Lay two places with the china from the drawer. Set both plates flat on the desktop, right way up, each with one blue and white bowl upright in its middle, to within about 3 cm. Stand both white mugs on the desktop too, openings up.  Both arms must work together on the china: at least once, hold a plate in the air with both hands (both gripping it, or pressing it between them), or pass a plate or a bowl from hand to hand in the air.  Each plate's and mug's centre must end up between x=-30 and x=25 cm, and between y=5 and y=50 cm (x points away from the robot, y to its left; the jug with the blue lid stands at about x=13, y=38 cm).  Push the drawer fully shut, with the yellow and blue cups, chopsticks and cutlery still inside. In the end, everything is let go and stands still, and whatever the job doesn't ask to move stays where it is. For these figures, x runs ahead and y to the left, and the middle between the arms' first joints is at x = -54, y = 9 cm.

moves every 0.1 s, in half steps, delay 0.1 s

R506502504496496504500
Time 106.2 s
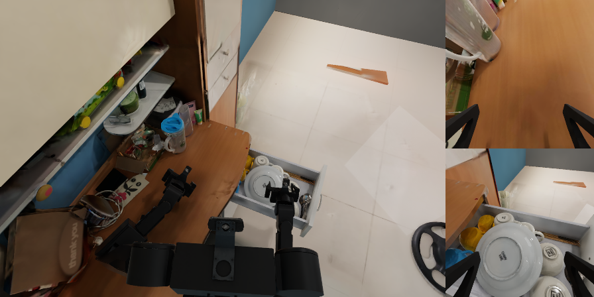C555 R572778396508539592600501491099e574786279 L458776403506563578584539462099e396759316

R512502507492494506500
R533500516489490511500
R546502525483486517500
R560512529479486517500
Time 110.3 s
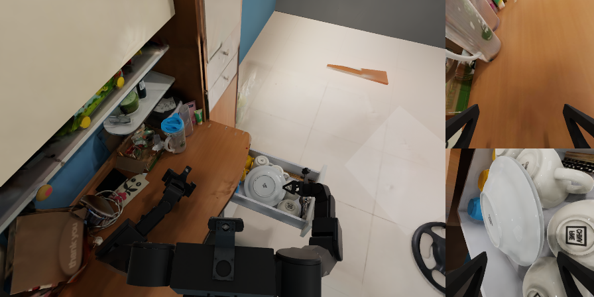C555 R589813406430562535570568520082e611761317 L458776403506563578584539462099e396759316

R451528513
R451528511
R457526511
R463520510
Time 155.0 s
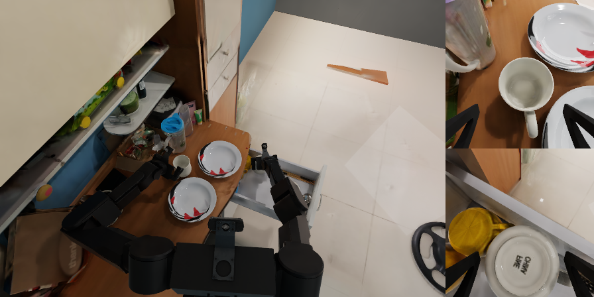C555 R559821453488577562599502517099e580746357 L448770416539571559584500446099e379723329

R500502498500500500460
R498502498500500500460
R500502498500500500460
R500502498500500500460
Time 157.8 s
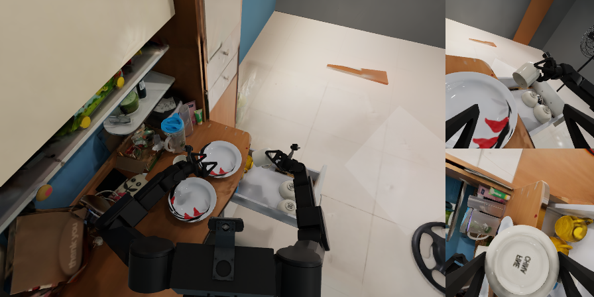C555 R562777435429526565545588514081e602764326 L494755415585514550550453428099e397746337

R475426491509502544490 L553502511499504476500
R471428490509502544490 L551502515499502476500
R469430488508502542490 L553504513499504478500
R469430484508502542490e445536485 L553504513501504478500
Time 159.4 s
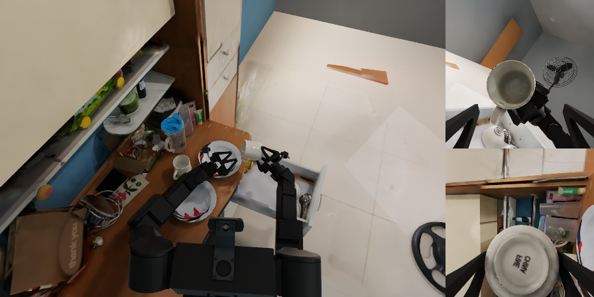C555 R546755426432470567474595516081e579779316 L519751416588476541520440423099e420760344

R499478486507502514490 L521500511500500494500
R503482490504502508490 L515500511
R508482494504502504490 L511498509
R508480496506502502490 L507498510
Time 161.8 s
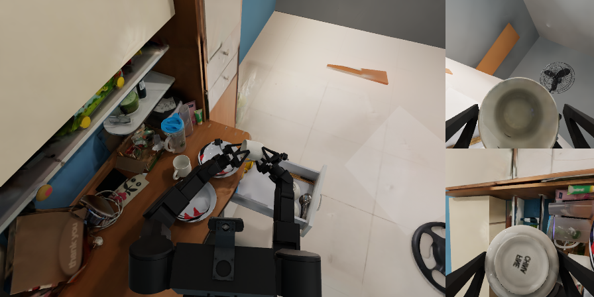C555 R545752424435464567467593519081e576780314 L533745424587472541517440422099e435759353

Re488502501 L510510499
L506508496
L506506494
L506506494500502502460
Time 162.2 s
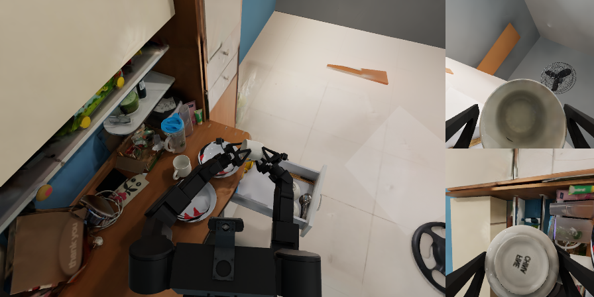C555 R545752424436463567467592519081e575781314 L534745425587472541518440422099e436758353

L504506494500502502460
L504506496500502502460
L504506496500502502460
L504506496500502502460
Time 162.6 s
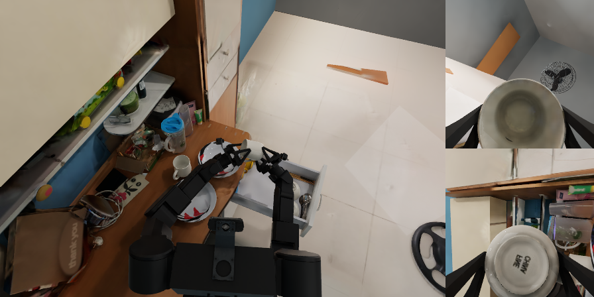C555 R546752424436463567467592519081e575781314 L534745425587472541517440422083e436758354

L502506498498502502460
R500500500500500498520 L502506498
R500500500500500498520 L502504498
R500498502502500500518
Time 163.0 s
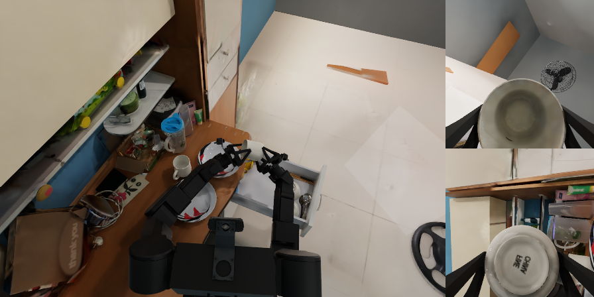C555 R546752424435464567467593519089e575781314 L535747424588474540518440422083e436758354

L492492504
R500504502 L494492504
R500504502 L494494502
R500504504 L494494502
R508506496 L494494502
R515510487 L492496502
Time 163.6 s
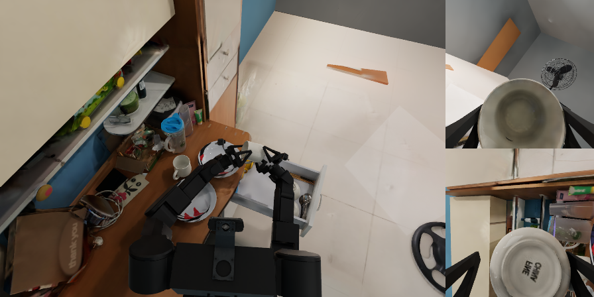C555 R546751423435463567468593520099e575781314 L535748424588475540518440422083e436758354

R528518472 L471498490500496506490
R542530462 L451500479499494514490
R548530461496504496500 L428498464501494518490
R546520471496504492500e516506467 L423496458501496520490
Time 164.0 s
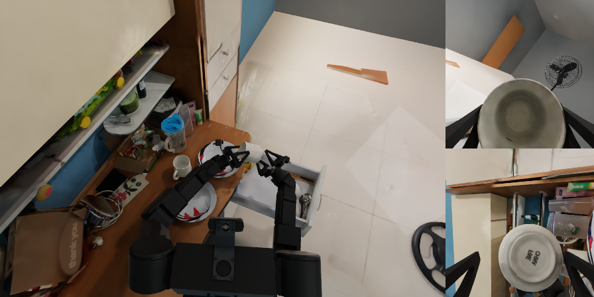C555 R549755419434463566467593519099e576781311 L530749423588482543525439424083e430758351

R535512476500500492500e513504477 L435480448503500518490
R525508483 L463472456505502510490
R525518485495498490500 L462472460504500508490
R529522484493496482500 L452484459501498514490
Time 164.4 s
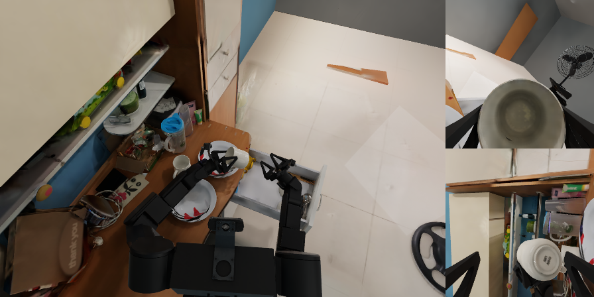C555 R554756416432466565471594518099e579782307 L517750417588495547536442427083e416757344

R537520484493496478500 L435488448503498518490
R525516487495498484500 L448488461503500514490
R519516489493496484500 L456484463503500514490
R517522489491492480500 L452486459503498516490
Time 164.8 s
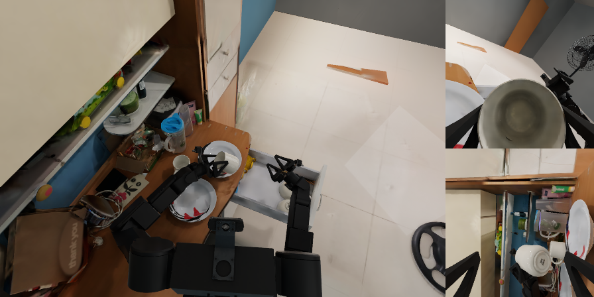C555 R560758414428476565480597515099e587779306 L506752412587507549545446429083e405754337

R527522488492492474500 L437486450503498518490
R524516493495496480500 L450494463501498514490
R518514497495496482500 L456492463503500514490
R516516497493492478500 L451492457501500518490
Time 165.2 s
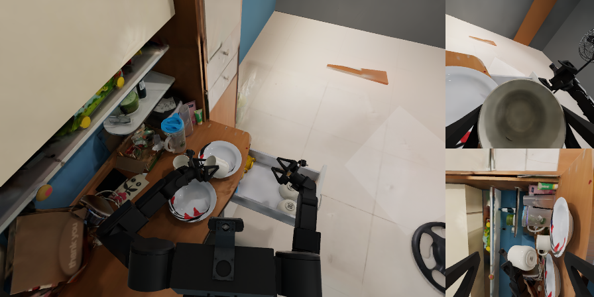C555 R564761413423488562493599510099e594777305 L495752406584517552553450431083e395749331

R526518498492492474500 L435494452501498522490
R526512500495496480500 L450496465503498516490
R520518501493494482500 L458494462503500514490
R516528501491492480500 L454496459501498516490
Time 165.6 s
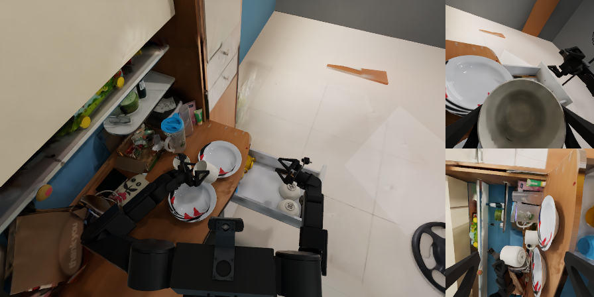C555 R568763412419501558506600507099e601773306 L484753400580527554560456433083e386742324

R528530502491494477500e531478510 L435502454499496522490
R526522502493496482500 L450498467501498518490
R520522503493496484500 L458498464503500516490
R520528503491494479500 L452500459501500518490
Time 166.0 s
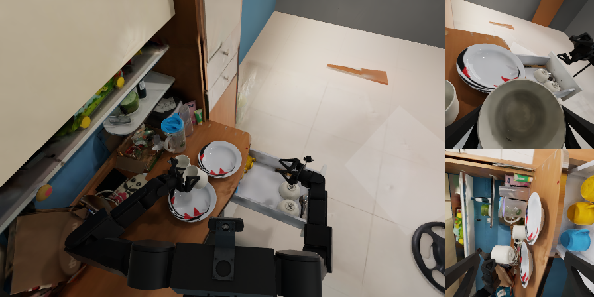C555 R571766412417514554519598504099e605769308 L474755395574538556567463436083e378734317

R528530502491494475500 L435508452499498522490
R524520503493496482500 L450502467501498518490
R520524501493496482495 L458502466501498516490
R518532501491494479495e535468510 L454504463499498518490
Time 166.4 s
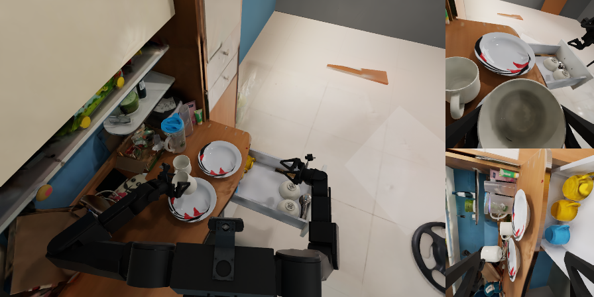C555 R575770412418528550532595501099e610765310 L463757389567547557573471438083e372724310

R526532500491492477500e541460514 L437512454497498524490
R526524502493496482500 L452506469501498518490
R522524503493498482500 L458506468499498518490
R516534499491494479500 L454510463499498520490
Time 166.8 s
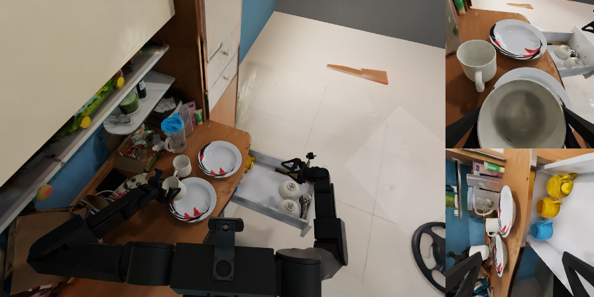C555 R578774413420540545545589499095e616760313 L452759383559555559578479441083e368711304

R522534501491492477500 L439514453497500524490
R526522502493496482500e529464512 L454512467497500518490
R524524503493496482500e529464512 L460518468497498516490
R526534498491494477500 L458526464499498516490
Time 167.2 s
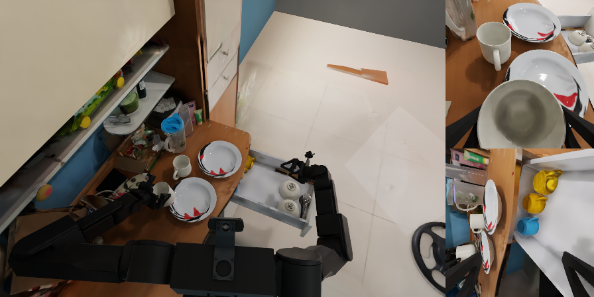C555 R580778413424552539556583498095e618755316 L441762378550562560582489444083e366697301

R526536502491494475500 L443538451493500522490
R516526499493496484500 L458528462493500518490
R520530499493496480494 L468536470495500512490
R528540498490492473494e519464521 L468550470499500510490
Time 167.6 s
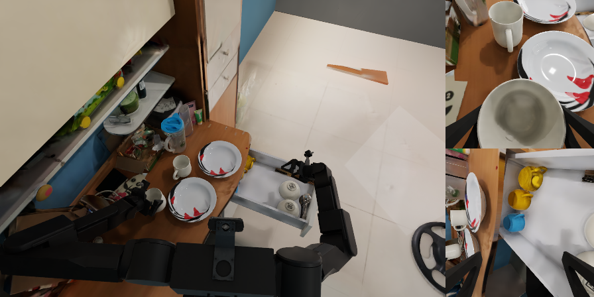C555 R583783413431564533567574498094e621751319 L432767373542568561584497445083e367688301

R524532501491494477500e519460523 L464554468493498510490
R532536502490494471500 L469554478492498508490
R532548500488490465500 L478546493
R528554498486490463500 L486544495
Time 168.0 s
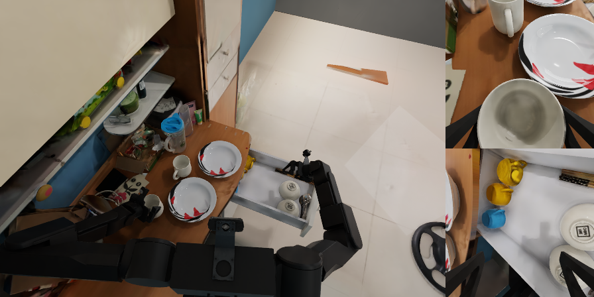C555 R587789414443578525581559499088e623745323 L428774369539570560583500445083e367689302

R526552500488490463500 L495542490
R518552499488488465500 L500528492
R514554501486488465500e486476543 L498520494
R508556502486488465500e481476547 L498516494
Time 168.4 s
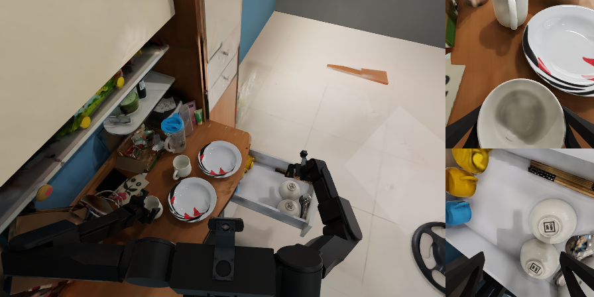C555 R593798414465592515593535502088e622741329 L427779369539570560584501446083e366693302

R514556501486486463500 L498514492
R512556499488488467500 L498512492498500500518
R508558498488490469500 L498512492498500500518
R506558498491492479500 L498512492496500502517
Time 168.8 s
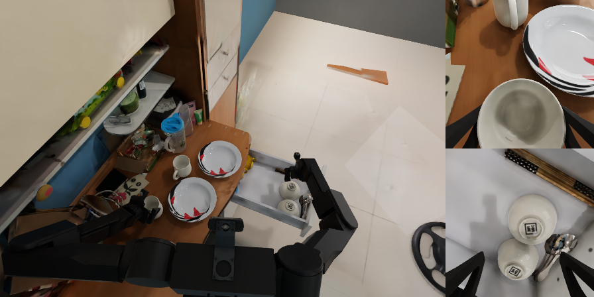C555 R597808414488599505599511509088e618738337 L427779369539569561584501446089e366693302

R504556500493496486500 L498512492
R510556497495500490500 L498510492
R508556498496500494500 L498508492
R504554496 L493496486
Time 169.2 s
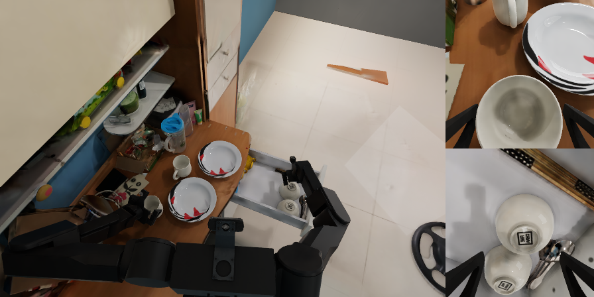C555 R597817414497600502599503512088e613739341 L427780369539570560584500445099e366693302

R502550496 L487482483
R502536496 L482470471
R502524494 L482466469
R502516496 L494470468
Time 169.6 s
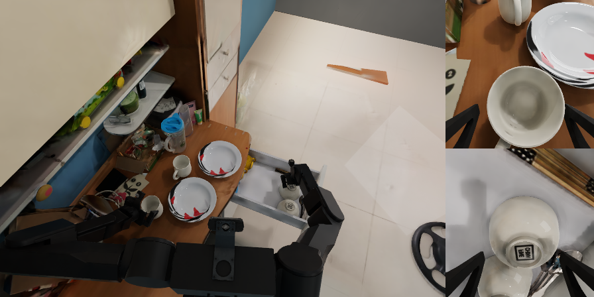C555 R598824414497600501599502512088e609741344 L423777366538570561585501447099e367687303

R500514498 L498476474
R498512496 L503484480
R496508498 L503486484
R496506498 L503486484
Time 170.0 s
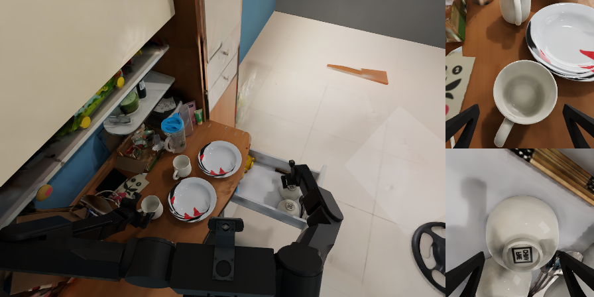C555 R598825414498600501599502511088e608741344 L422774363537570561584502446099e369678304

R496506498 L499484482
R496506498 L499482482
R496506498 L501484482
R498506498 L505486484
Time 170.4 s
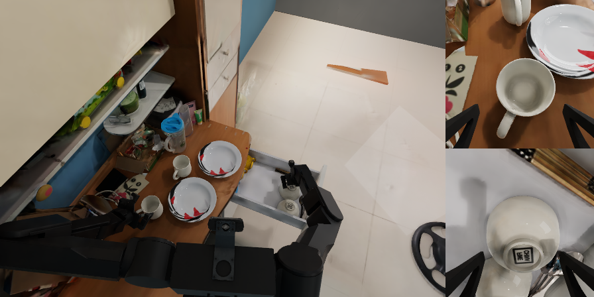C555 R598825414498600501599502512088e608741344 L420772362537570561584502446099e369674305

R502504498 L505490488
R502502498 L507490490
L506492492
L506492492
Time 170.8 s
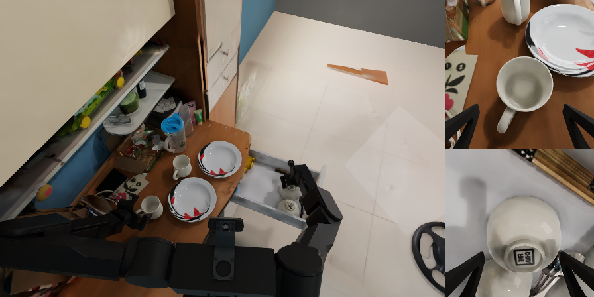C555 R598826414498600501599502512088e608742344 L420771361537570561584502446099e370672305

L508492492
L506492494
L506494496
L504498498
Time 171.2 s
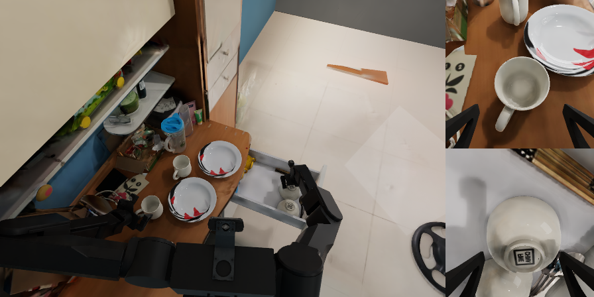C555 R598826414498600501599502512088e608742344 L420770360538571560584501446099e370671305

L502498500
hold
hold
hold
R502500500500500500460
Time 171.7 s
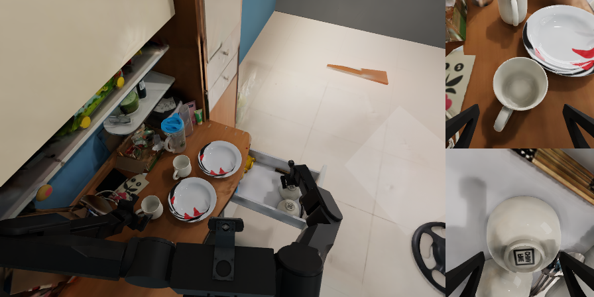C555 R598826414498600501599502512088e608742344 L421770360538571560584501446099e370671305

R500500500500500500460
R502500500500500500462
R500500500500500500483
R502504496500500500495
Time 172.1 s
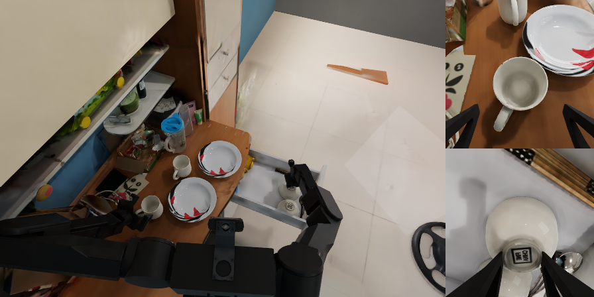C555 R598825415498600501599502512044e608741345 L421770360538571560584501446099e370671305

R500504496500500502495
R502504496500500500495
R504502494500502500460 L500498500502502500500
R502502494 L500494502
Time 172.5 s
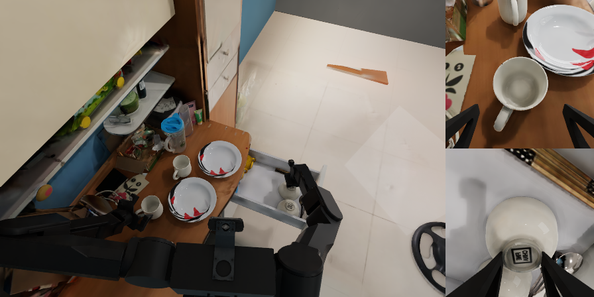C555 R598825415498600501599502512043e608741344 L421770360538571560584501446099e371671305

R498494492 L504482504510508503500
R497484490 L508470508518516505500
R497464490 L523460511524522507500
R495452488 L529456516529524508500
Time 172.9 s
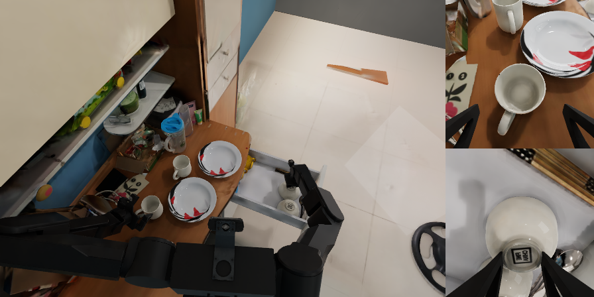C555 R597823414499600501599501511043e609741343 L422767361541567562579508440099e371669305

R493442490500498504490 L543458522530526506500
R488436493502498508490 L548462527532526506500
R484432497507500516490 L552466537534526504500
R480428499509500521490 L560472537534526500500
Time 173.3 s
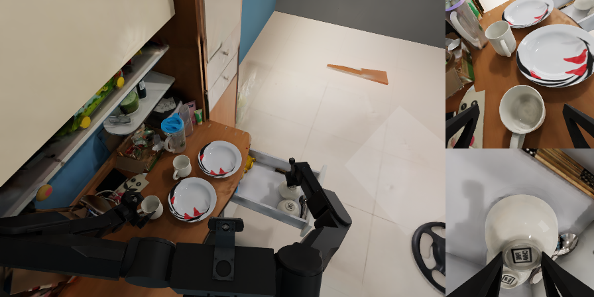C555 R595814411496600500599504511043e615739339 L428760364548557567566527430099e371669305

R482426503511500523490 L560476539534526500491
R480424505514500527490e537474476 L554478539532526502491
R476426503514500529490e535474476 L551480543534524502486
R482428503513500523490 L543482550536522506492
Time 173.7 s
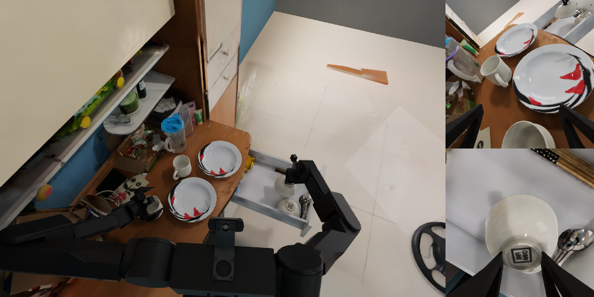C555 R590803410477597504597522511043e621737334 L441756368561545566549544425088e368681303

R474430506511500525490 L541486550534520504487
R466428508512500527490 L541484550534520504492
R468432504512502527490 L541486550534520504487
R468432502512502529490e521484481 L541484552534520504492
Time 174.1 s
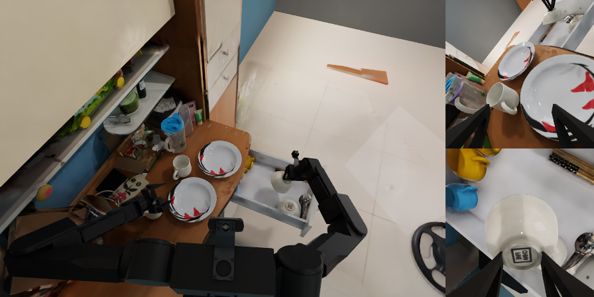C555 R584793410460591510592538512043e625736330 L451754374571534562532563429071e366698301

R468434502514502527490e519484483 L543486552534520504487
R472438504513500523490 L543484550534520504492
R458436502512500527490 L543486548532522502487
R456438505512500527490 L543490548532522504492
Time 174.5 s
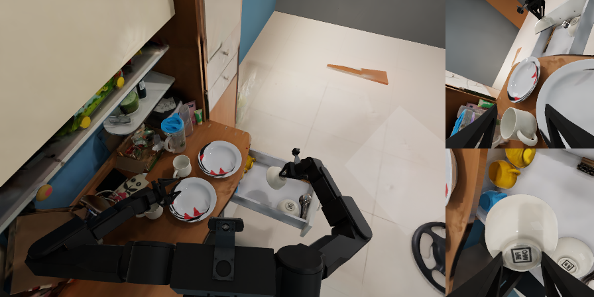C555 R577783409444581515583555513043e627735327 L461751380580524555516579441054e369714305

R452440503512500529490 L545494547532520504488
R452442505514500529490 L549498543530522504493
R446444503514500529490 L548498541528522506500
R438444504512498529490 L549494543528522506500
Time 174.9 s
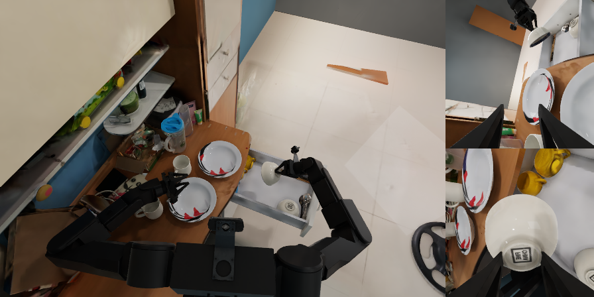C555 R569775409430568521571569515043e627737324 L470749387588517544502592460040e373725312

R434446502512498531490 L550494541528522504500
R436446504514500531490 L550496541528522506500
R440452501512500529490 L552498541526522506500
R438454500512498529490 L553494543528524506500
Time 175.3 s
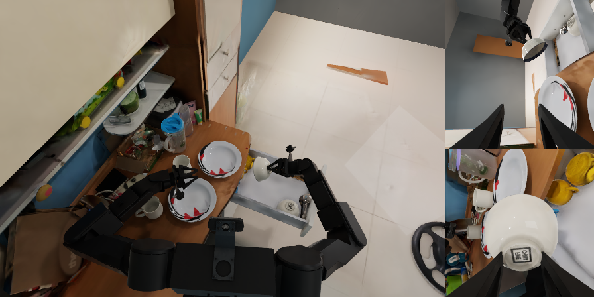C555 R558768409418552525557580518043e624743323 L480748392594515531491598481040e380732323

R434454502514498531490 L552494541528524506500
R434456500512500531490 L552496541528522506500
R434462500512500531490 L552496541528522506500
R436462498514500531490 L554494541526524506500
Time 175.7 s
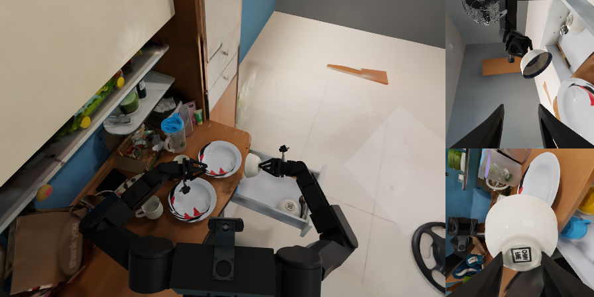C555 R547763409410534528540589523043e619749323 L490746397598515516484599505040e388736334

R438468500512500529490 L550494541526522506500
R446474497509500525490 L544496537522516505500
R458476500507500522490 L536500532516512505500
R470480502507500518490 L531502524512512505500
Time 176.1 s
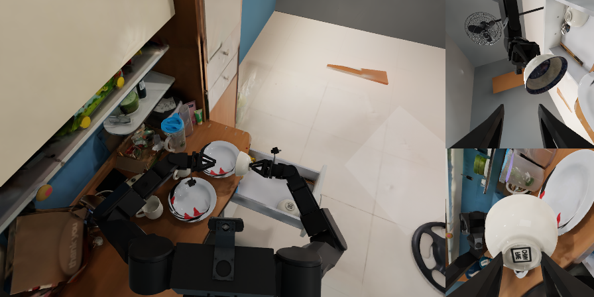C555 R535761408406517529525593528043e613756323 L498744402599517504483595525040e396737344

R478482505507502516490 L525500523512510503500
R484486505505502514490 L523500521510508503500
R486490505503502512490 L521504517508506504500
R488488507503502510490 L521500515508506504500
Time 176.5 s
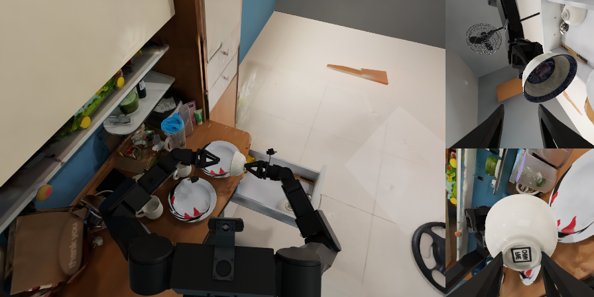C555 R530760407405508529517593531043e609760323 L502744405598519499483592534040e400736349

R492486506502502508490 L517500513504504502500
R492486506505502510490 L517500513506504502500
R490486507505502510490 L519500513506506502500
R492490506502502508490 L517500511504504502500
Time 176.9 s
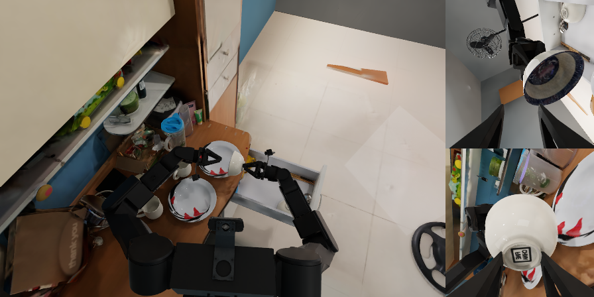C555 R528760407404504529514594532043e607762323 L504743406598520496483590539040e402736351

R498488506502502506490e488510499 L513500509
R504488506 L506504508
R504488508 L506504508
R502488506 L506504508
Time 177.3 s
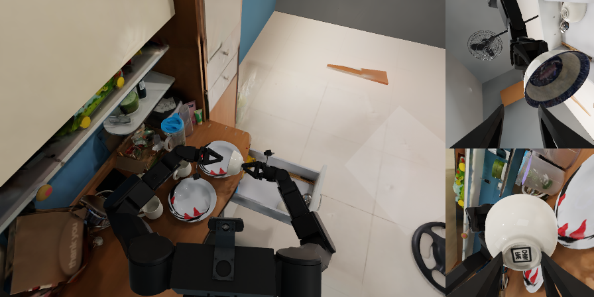C555 R527760407405501530511594532043e605763322 L505743406598520495483590540040e403736352

R502488506 L506502504
R500488506 L504500502
R500492504
R500494502
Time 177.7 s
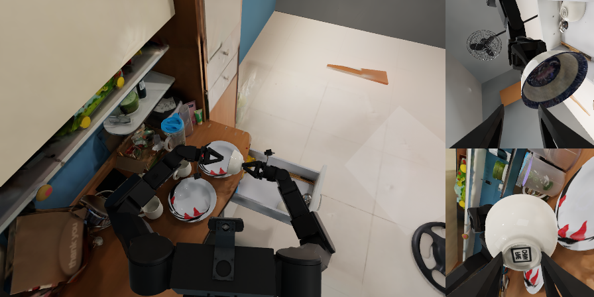C555 R527759408405501530511594532043e605763322 L505743407598521496483590540040e404736353

R500496502
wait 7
L508502502
L516504501500502502500
L534508500
L546508501500504502500
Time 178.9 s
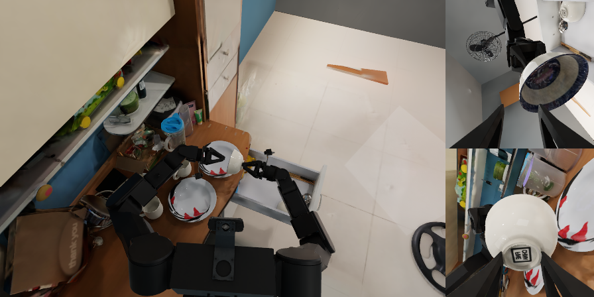C555 R527758408405500530511594533043e605763323 L508744407598521495483589541040e406736354

L550512499
L546510499
L528508500
L516506501
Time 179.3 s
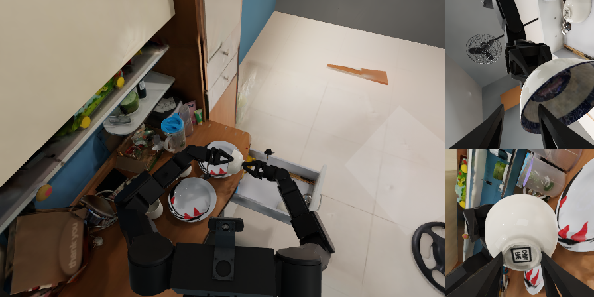C555 R527758408405500530511594533043e605763323 L517746407597522492483589542040e412737358

L504502502
hold
L498500502500498500460
L498500502500498500460
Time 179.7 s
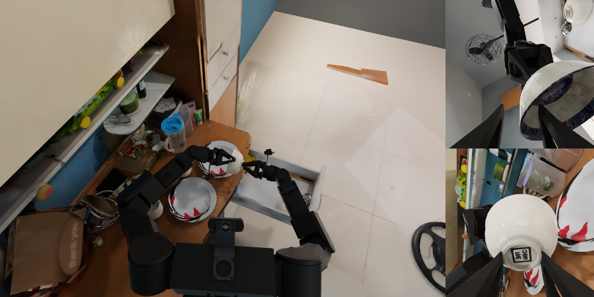C555 R527758408405500530511594533043e605763323 L518746407597522493483589542033e413738358

L498500500500500500474
L500498498500500498494
L500498500500500498494
L498500498500500500494
R500502500498500500526
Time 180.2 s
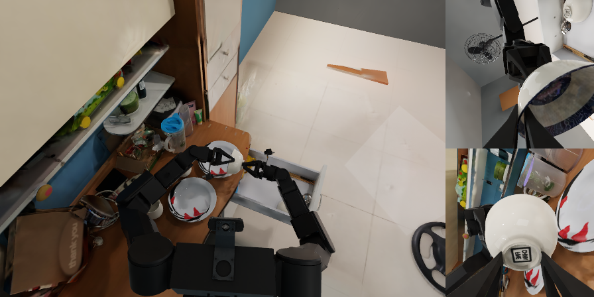C555 R527758408405500530511594533043e605763323 L518746407597522493482589541007e413738358

R500502500500500500525
R500500500500500500524
R500502498498500500506
hold
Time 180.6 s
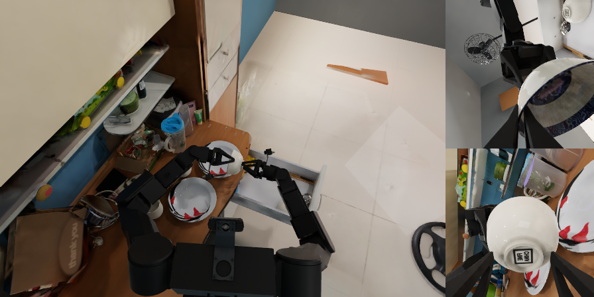C555 R527758408405500530511594533067e605763323 L518747407597523493482589541006e413738358

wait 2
R512502495
R522502493
R545504485 L496502506504502508495
R567506480 L493504512509504514495
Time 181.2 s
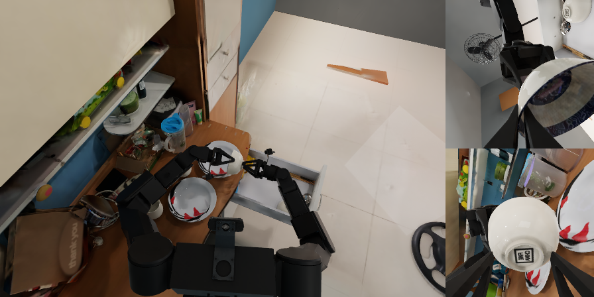C555 R528757408405499530510594533067e606763322 L518747407597523493482589541006e413737359

R579514473495502490500 L489504523517506523495
R576516472493502484500 L482502533522506529495
R570514470492500474500e550476461 L480506535522508533495
R568518470490502469500e550470463 L480514535524508535495
